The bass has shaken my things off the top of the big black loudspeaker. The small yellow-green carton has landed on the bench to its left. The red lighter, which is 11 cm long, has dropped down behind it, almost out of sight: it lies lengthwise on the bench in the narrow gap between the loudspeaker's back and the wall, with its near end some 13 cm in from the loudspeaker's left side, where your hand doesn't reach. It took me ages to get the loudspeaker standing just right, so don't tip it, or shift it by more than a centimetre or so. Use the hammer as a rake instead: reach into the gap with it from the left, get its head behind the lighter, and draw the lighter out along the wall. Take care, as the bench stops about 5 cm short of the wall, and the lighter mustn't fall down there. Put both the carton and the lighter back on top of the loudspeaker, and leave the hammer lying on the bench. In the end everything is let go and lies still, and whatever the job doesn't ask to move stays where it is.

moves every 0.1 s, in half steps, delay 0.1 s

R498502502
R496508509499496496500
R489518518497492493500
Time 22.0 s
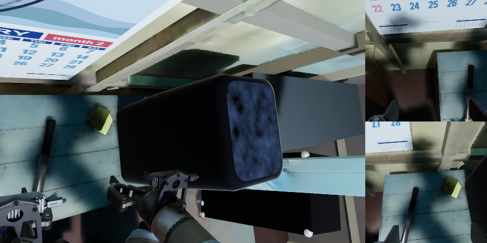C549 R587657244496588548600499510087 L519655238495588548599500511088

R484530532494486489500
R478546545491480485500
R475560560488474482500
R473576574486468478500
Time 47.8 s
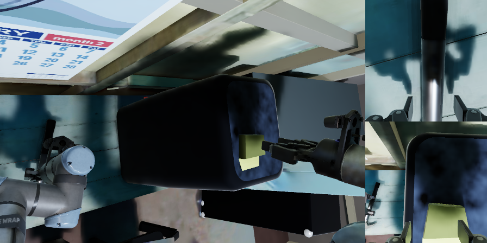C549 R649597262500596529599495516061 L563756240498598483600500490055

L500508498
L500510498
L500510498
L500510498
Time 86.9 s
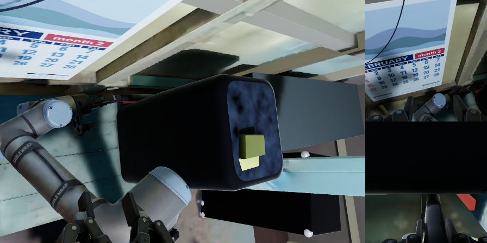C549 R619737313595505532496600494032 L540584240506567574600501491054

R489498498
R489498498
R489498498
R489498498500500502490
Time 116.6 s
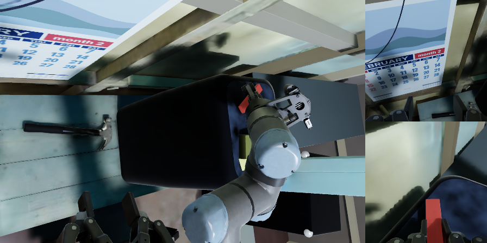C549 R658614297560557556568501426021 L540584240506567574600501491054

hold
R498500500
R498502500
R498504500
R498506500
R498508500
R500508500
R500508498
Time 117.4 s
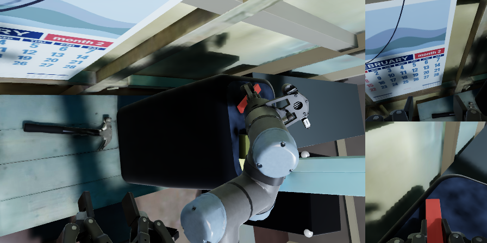C549 R658615297560557556568500426021 L540584240506567574600501491054

R500506498
R500504498
R500504498
R500504498
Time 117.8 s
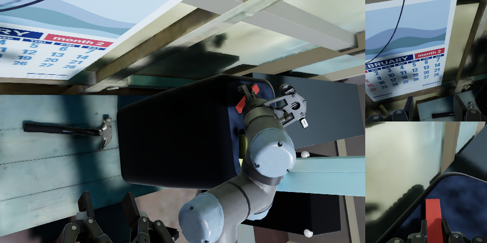C549 R658616297560557556568500426021 L540584240506567574600501491054

R500504498
hold
hold
hold
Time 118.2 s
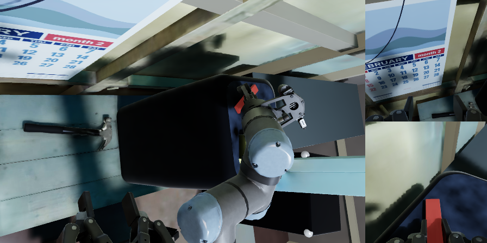C549 R658617297560557556568500426021 L540584240506567574600501491054

hold
hold
R500498500500500500527
R500498500500500500527
R500500500500500500527
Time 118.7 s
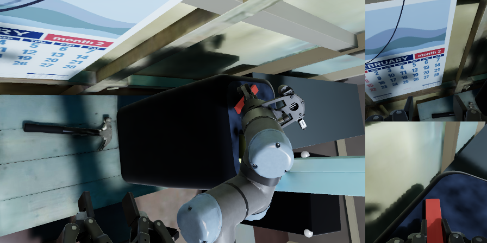C549 R658617297560557556568501426021 L540584240506567574600501491054

R500500500500500500527
R500500500500500500519
hold
hold
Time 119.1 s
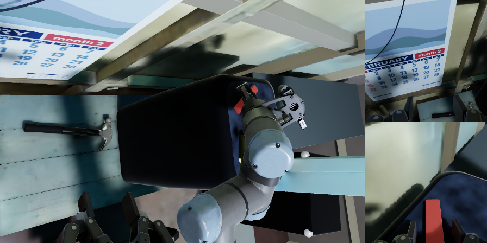C549 R658617297560557556568501426048 L540584240506567574600501491054

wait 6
R497484496
R495468495
R484438483500500500509
R474412470500500500509
R459394457500500500524
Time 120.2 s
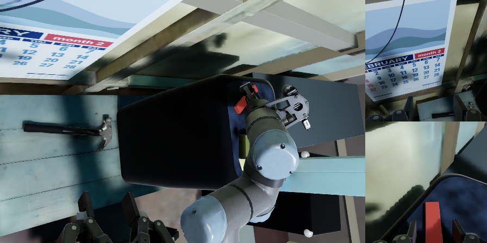C549 R657613296560557556568501426048 L540584240506567574600501491054

R449384447500500500524
R451396448500500500522
R458412453500500500521
R471440467500500500509
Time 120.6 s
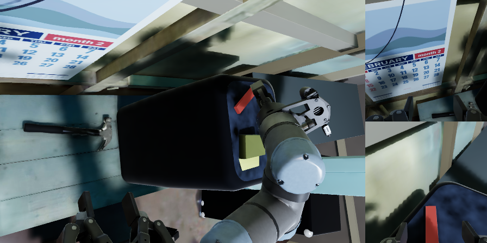C549 R652600291560557556568501426071 L540584240506567574600501491054

R482462479500500500506
R492480489
R495490495
R498496498
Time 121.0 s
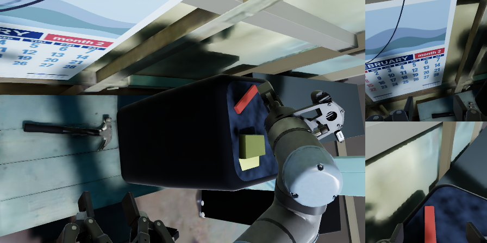C549 R649594287560557556568501426078 L540584240506567574600501491054

hold
hold
hold
hold
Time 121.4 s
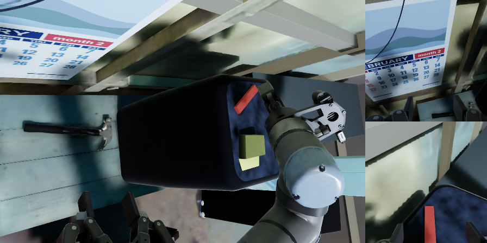C549 R649594287560557556568501426078 L540584240506567574600501491054

hold
hold
hold
hold
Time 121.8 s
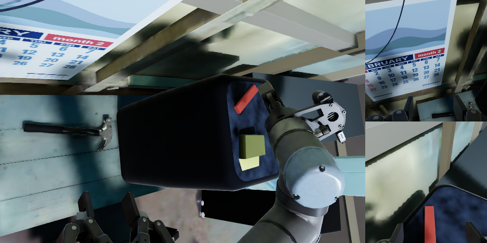C549 R649594287560557556568501426078 L540584240506567574600501491054

hold
hold
hold
hold
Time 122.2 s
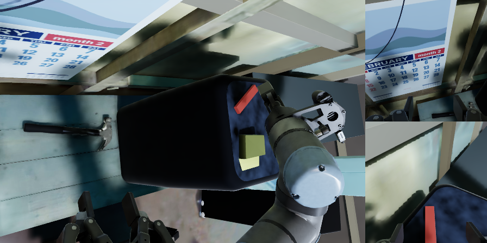C549 R649594287560557556568501426078 L540584240506567574600501491054

hold
hold
hold
hold
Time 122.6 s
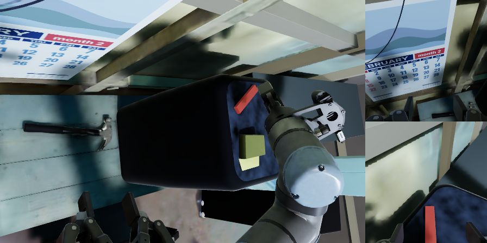C549 R649594287560557556568501426078 L540584240506567574600501491054

done
